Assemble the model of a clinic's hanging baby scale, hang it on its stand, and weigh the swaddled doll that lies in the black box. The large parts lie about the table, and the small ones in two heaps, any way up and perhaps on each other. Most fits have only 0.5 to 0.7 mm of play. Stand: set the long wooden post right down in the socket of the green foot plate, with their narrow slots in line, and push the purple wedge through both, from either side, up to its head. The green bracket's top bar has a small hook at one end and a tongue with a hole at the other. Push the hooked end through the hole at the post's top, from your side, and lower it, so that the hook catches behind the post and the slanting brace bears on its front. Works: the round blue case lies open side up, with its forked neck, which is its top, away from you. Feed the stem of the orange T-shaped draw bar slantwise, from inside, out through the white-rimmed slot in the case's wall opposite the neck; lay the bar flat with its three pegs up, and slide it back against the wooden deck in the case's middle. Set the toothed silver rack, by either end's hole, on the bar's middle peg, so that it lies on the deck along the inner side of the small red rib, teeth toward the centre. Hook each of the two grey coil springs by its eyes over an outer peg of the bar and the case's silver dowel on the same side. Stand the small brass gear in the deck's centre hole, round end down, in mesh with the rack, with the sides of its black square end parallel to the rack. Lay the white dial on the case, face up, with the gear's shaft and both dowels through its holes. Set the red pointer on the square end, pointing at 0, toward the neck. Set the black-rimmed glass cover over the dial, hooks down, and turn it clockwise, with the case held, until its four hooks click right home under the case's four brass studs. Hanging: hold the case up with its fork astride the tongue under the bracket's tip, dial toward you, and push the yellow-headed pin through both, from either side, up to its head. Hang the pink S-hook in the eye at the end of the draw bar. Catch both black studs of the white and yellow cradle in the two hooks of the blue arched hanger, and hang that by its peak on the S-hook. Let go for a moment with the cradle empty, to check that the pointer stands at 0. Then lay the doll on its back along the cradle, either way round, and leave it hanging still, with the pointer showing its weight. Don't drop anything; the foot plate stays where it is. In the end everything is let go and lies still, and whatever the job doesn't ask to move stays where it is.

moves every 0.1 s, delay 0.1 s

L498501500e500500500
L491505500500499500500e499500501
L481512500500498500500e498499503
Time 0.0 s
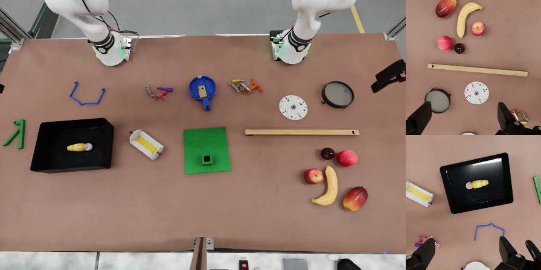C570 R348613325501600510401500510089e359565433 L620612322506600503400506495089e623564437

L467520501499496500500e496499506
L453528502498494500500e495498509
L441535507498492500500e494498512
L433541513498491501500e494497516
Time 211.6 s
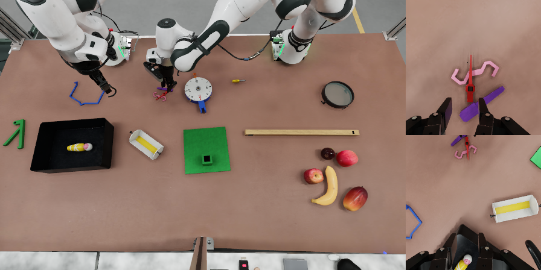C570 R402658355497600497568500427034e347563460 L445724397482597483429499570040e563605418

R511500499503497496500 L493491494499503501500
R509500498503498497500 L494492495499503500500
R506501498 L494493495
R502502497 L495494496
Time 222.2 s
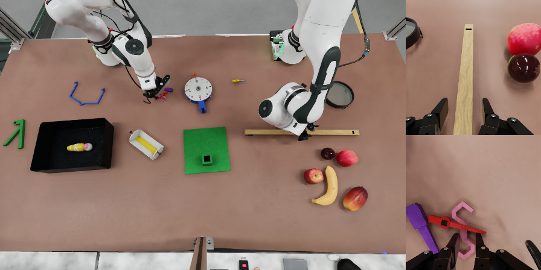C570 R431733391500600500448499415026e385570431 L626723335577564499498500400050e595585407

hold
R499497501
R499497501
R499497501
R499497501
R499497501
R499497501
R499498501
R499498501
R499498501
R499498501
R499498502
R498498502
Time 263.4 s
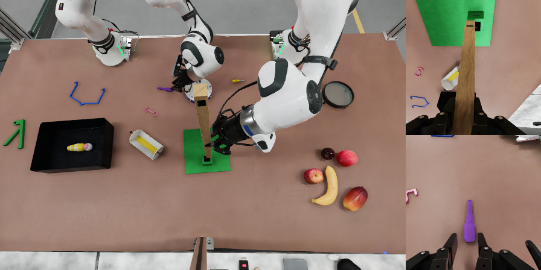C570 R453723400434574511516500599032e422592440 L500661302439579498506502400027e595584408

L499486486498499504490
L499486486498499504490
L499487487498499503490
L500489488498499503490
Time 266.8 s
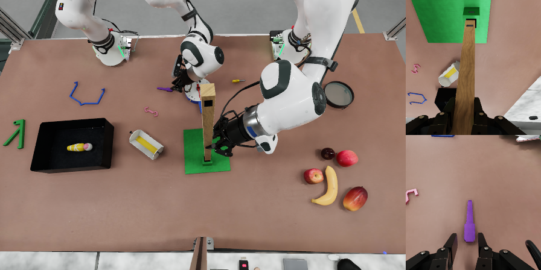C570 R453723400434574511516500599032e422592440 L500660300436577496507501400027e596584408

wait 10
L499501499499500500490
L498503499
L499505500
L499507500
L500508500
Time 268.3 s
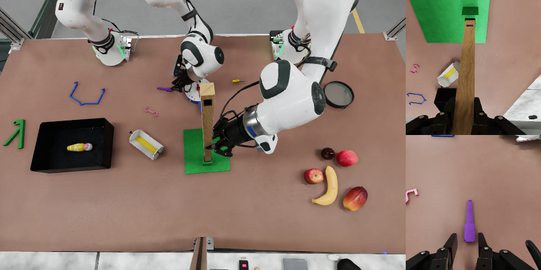C570 R453723400434574511516500599032e422592440 L500660300436577495507500400027e596584408

L500509500
L500509499
L500509499
L499508499
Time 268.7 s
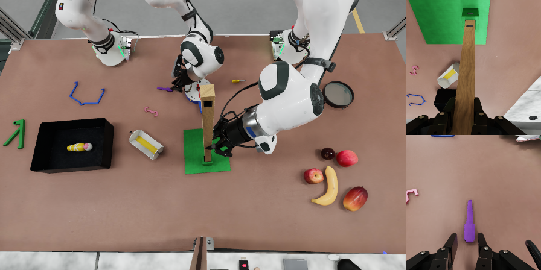C570 R453723400434574511516500599032e422592440 L500662300436577495507500400027e596584408

L499506500
L499506500
L500505500
L500505500
L500505500
L500505500
L500505500
L500504500
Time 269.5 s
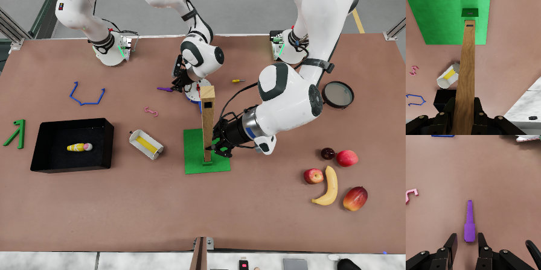C570 R453723400434574511516500599032e422592440 L500663300436577495507500400027e595584408

hold
hold
hold
L500497500
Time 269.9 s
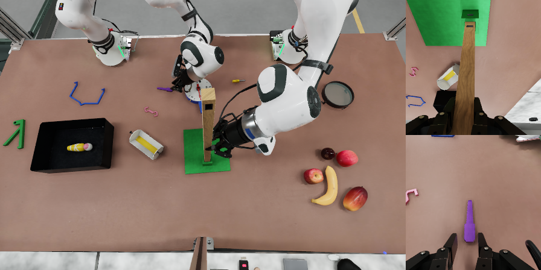C570 R453723400434574511516500599032e422592440 L500664300436577495507500400027e595584407

L500497500
L500497500
L500497500
L500497500
L500498500
L500498500
L500498500
L500498500
L500498500
L501498500
L501498500
L501498500
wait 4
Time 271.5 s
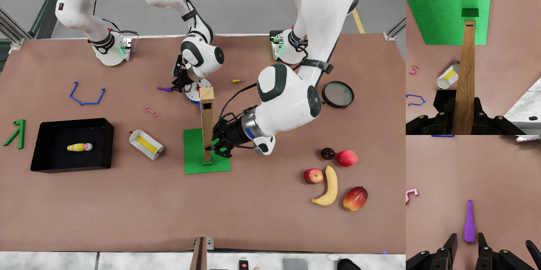C570 R453723400434574511516500599032e422592440 L500664300436576495507500400027e595584407

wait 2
L502502499
L502502499
L502505499
L502508499
L502510499
L502513499
L501516499
L501517499
L500520499
L500521499
L499521499
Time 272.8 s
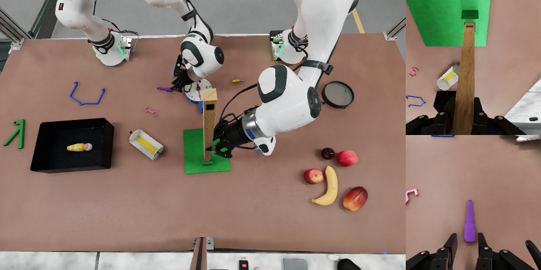C570 R453723400434574511516500599032e422592440 L500665300436577495507500400027e595585407

L499521499
L498521499
L498520499
L498519499
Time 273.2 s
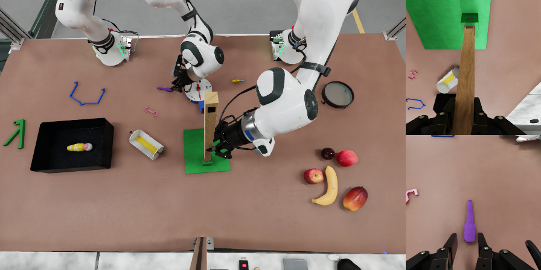C570 R453723400434574511516500599032e422592440 L501668300437577495507499400027e595585407

L498519499
L497517499
L497516499
L497515499
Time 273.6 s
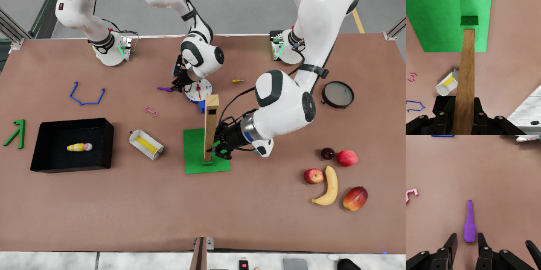C570 R453723400434574511516500599032e422592440 L501671300437578495506499400027e595586406

L497514499
L497514499
L497513499
L497513499
L497513499
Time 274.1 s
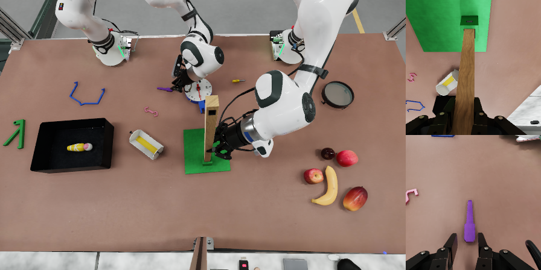C570 R453723400434574511516500599032e422592440 L501672300436577495507499400027e595586406

L498510499
L499505500
hold
hold
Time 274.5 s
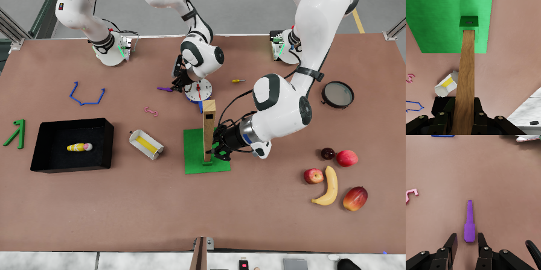C570 R453723400434574511516500599032e422592440 L500675300436577495507500400027e594587405

hold
L500499500500500501524
L500499500500500501524
L500499500500500501524
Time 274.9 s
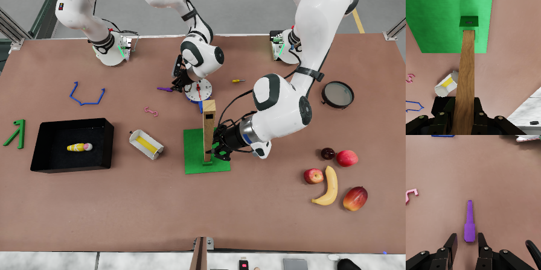C570 R453723400434574511516500599032e422592440 L500675300436576495507500400032e594587405

L500500500500500500515
hold
hold
hold
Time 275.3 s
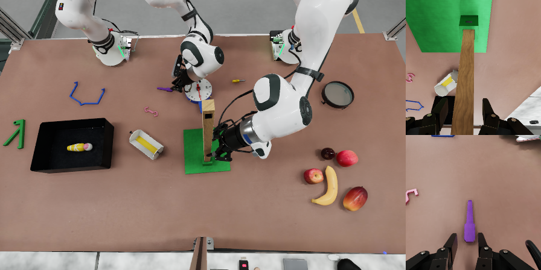C570 R453723400434574511516500599032e422592441 L500675300435576495507500400051e594587405

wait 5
R497503501 L501500501
R494507501 L501499501
R489514503500501501500 L503497501
R483521504e509507515 L506494501
R482524504e511508519 L512486501
R484525504 L519479502
R489521504 L527472505497503498500
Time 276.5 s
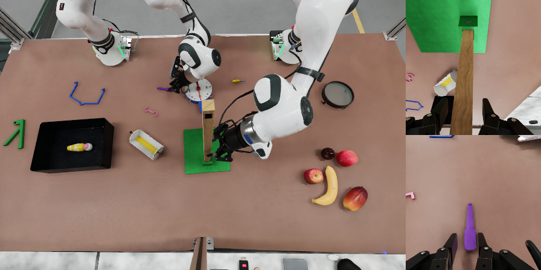C570 R449726401433573511517501599032e422592442 L501674299435576495508499400051e595587405

R494516504 L534468511496507497500
R497511502e510509522 L542473518491514494500
R499509501502501498500e511509525 L549480523488519492500
R500507500 L555491529483526489500
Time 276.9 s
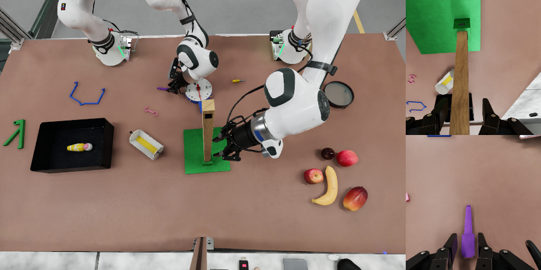C570 R446729402432573511517502598032e424594445 L508666298435576493501492400051e598583408

R501508501 L559500533479531487500
R502508502 L565506537477535487500
R501507501502500498500e509511521 L568509540477537486500
R500506499e509511522 L574510542478538486500
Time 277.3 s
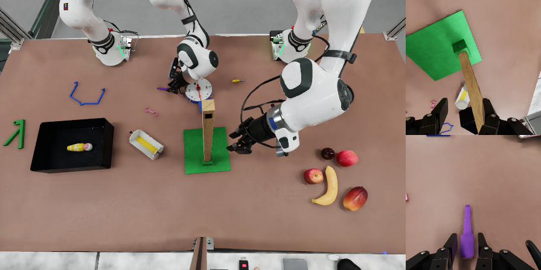C570 R446730402433573511517501598032e426595450 L522667303441581494470471409051e604576414

R500504497 L578510544478539486500
R501503499 L582510546479539487500
R501502501 L585510548480540487500
Re504506513 L587511550481540487500
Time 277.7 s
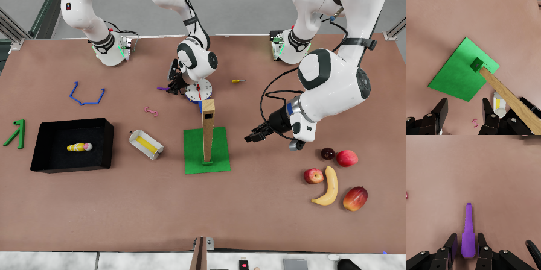C570 R446731402433574510517501599032e428598455 L542671312449586495435458437051e611570422

R501498500e504506514 L589511551481540487500
R500498499 L590512552482541488500
R499498501 L590512553483541488500
R499499503 L591513553484542488500
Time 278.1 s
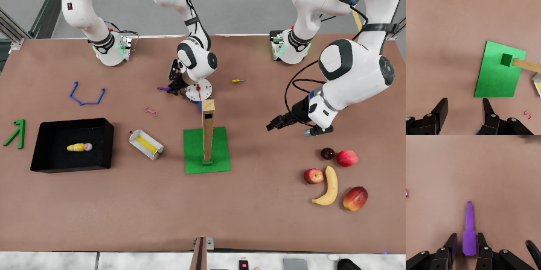C570 R447731401434575511517501599032e429599458 L567677322457590496412458479051e618566432

R499499502e504507512 L590513552485542488500
Re504508513 L589513552486542489500
L588514551487543489500
L587514549487543490500
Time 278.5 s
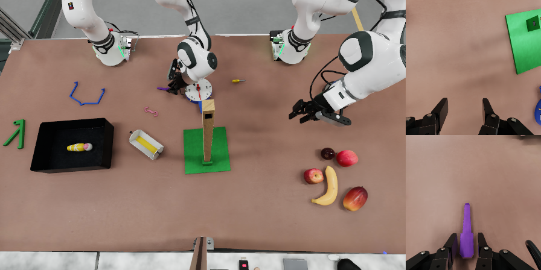C570 R446731402434574512518500598032e429600460 L594683334467594498409468525051e624563442

L585515547488543490500
Re503507509 L583516543489543490500
Re503506509 L580517540489543490500
L577519537490544490500
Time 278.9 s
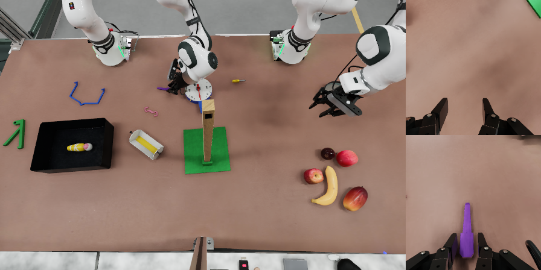C570 R446731402434574512517500598032e430602462 L620689346475597499427482566051e629562449

L575520535491544490500
L571521534492545491500
L568521533493545491500
Re502504508 L562522534495545491500
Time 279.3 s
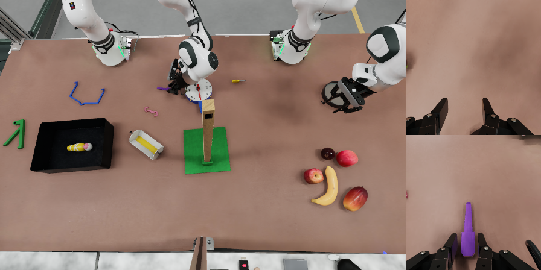C570 R447731402433574511517501599032e431603464 L643696355484599500463494593051e633562452

Re502505509 L558524534496545491500
L550527532497543491500
L545531531498541491500
L536531526499534492500
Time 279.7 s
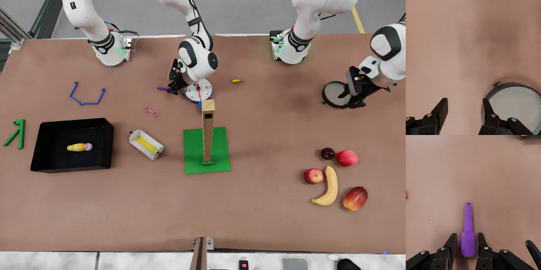C570 R447731402434574511517500599032e431604465 L660703363493600500508501600051e636563452

L529530522500528493500
L520524515501519494500
Re501504506 L514519510501512495500
Re501503506 L509512506501507497500
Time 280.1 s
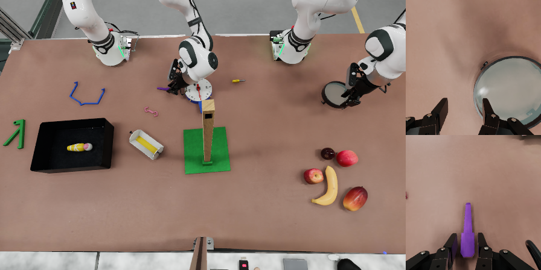C570 R446731402433574511517501599032e432605466 L667711369497600499534502594051e637563449

L506507504501504498500
L504504503501502498500
L503502502
L503502502
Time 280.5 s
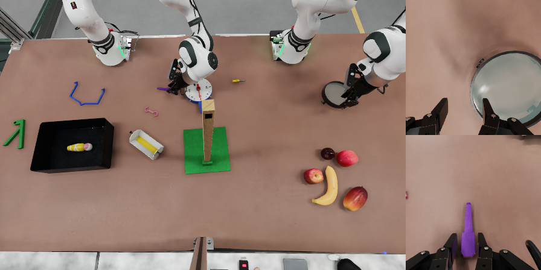C570 R447731402434574511517500599032e432605467 L668713370499600499538501593051e636563447

L503502502
L502502502
L501501501
hold
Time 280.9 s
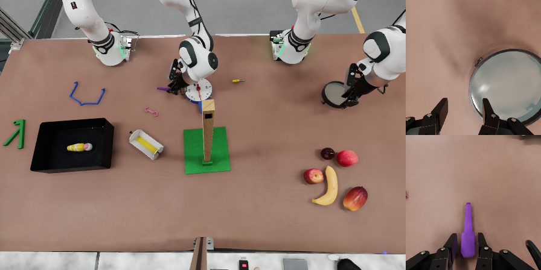C570 R446731402433574511517501599032e432606467 L669713370500600500539500592051e636563447

hold
hold
hold
R500500501500500500467
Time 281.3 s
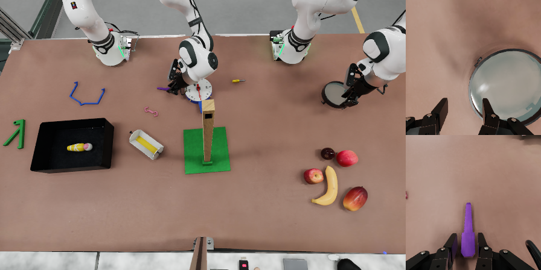C570 R447731402433574511517501599032e432606467 L669713370500600500539500592051e637563447

R500500501500500500467
R500500501500500500468
R500500501500500500480
R500500501500500500480
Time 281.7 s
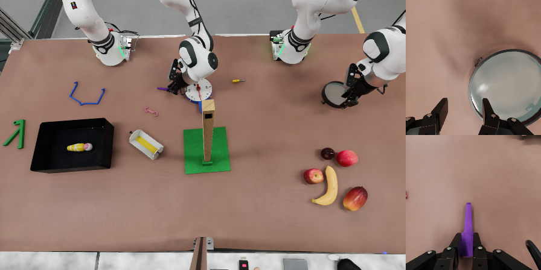C570 R447731402433574511517500599019e432605467 L669713370500600500538500592051e637563447

R500500501500500500480
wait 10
R500497500
R500494500
R500487499502498498490
R501480497503497497490
R502472493507492493490
R502466490511487490490
R501465484515480486490
R499467478518474482490
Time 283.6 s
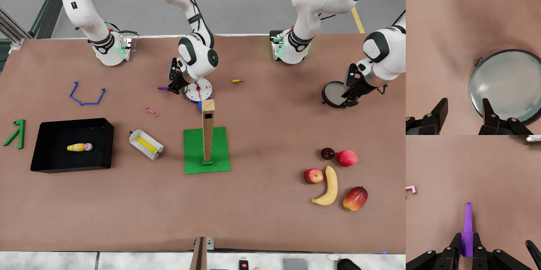C570 R449726399437577511509493599019e430602467 L669713370500600500538500592051e637563447

R499472471520469479490
R499477468521467478490
R500481463520465477490
R502483460518463477490
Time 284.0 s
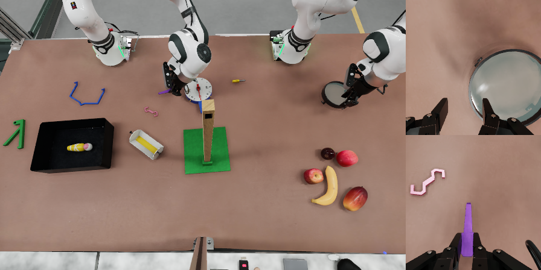C570 R451719391450586511477475594019e423592461 L669713370500600500538500592051e637563447

R505485458516462477490
R507487458515461477490
R509488456512460477490
R510489453510459477490
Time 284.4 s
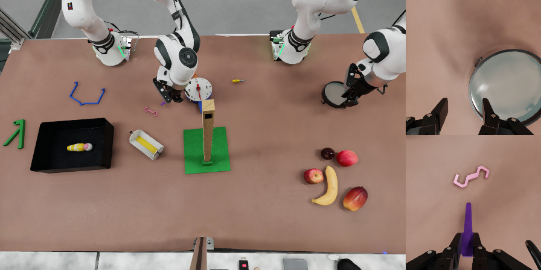C570 R452716377467594512439469573019e416585450 L669713370500600500538500592051e637563447

R512490452508459476490
R515490451507459476490
R518491450505460475490
R521491447504460475490
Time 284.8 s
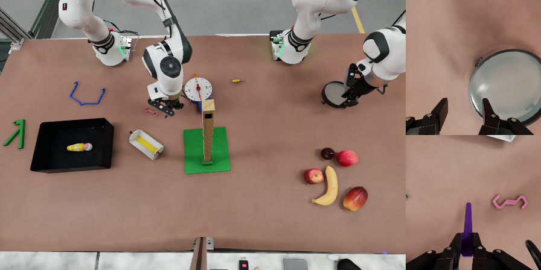C570 R454715362483598510409480537019e411582440 L669713370500600500538500592051e637563447

R522492445501460475490
R522493444499460476490e484505458
R522495442496460476490
R522497442494460476490
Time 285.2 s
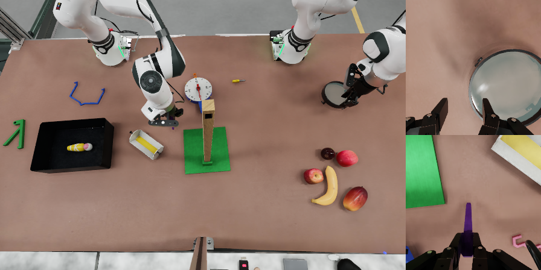C570 R458714348503599511400503497019e408583429 L669713370500600500538500592051e637563447

R522498441492460477490
R521501440490461477490
R521503440487461478490
R521505440485462478490
